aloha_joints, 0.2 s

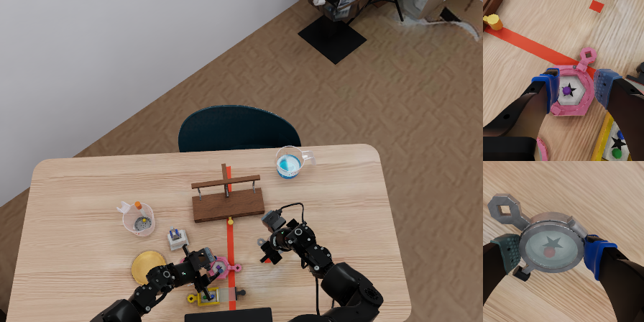R joints 36 43 -57 79 48 6 -47, 297 -134 81, 20 19 -96, 61 -79 -3, 58. L joints -21 -39 60 76 -24 -24 -1, 244 43 74, 33 -71 -62, -91 -42 0, 33. Camera -29 -26 1299, 44 -2 -90, -6 -100 -1
[-0.372, -0.674, 1.045, 1.324, -0.418, -0.426, -0.021, 0.34, 0.628, 0.754, -0.990, 1.377, 0.844, 0.112, -0.821, 0.60]

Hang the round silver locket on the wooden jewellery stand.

[-0.372, -0.674, 1.045, 1.324, -0.418, -0.426, -0.021, 0.36, 0.579, 0.750, -0.935, 1.415, 0.895, -0.001, -0.776, 0.18]
